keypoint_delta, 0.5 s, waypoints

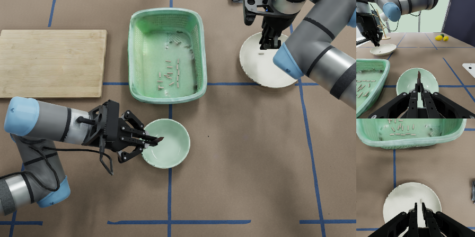R 259 719 501, -2 100 2, 0 -2 100, 16. L -59 717 204, 82 58 -1, -1 0 -100, 11. Camera 796, 1 94 35, 100 -1 0

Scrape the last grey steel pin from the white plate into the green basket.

R528541509499500506499500497 L500500500500500510500500490
